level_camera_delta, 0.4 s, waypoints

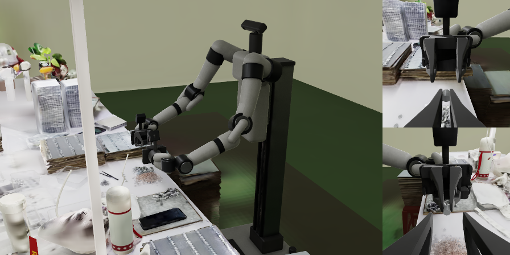R -198 697 1709, 35 -1 -94, -94 1 -35, 32. L -182 701 1667, -34 0 94, 94 0 34, 8. Camera 845, 0 34 94, 100 0 0

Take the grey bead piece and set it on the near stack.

R501500498500500500501 L499500501500500500497
